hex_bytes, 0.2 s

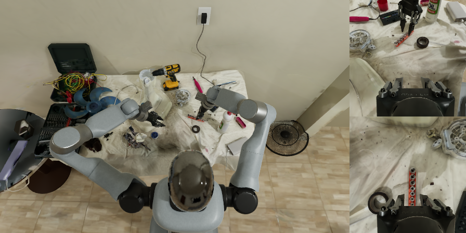R 131 1239 732, -26 96 9, 35 0 94, 34. L -91 1143 636, 54 82 18, 32 -1 -95, 42. Camera 1273, -2 86 51, 100 2 0

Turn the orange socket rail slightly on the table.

8028078A17F5801815A9680080080080080080096D
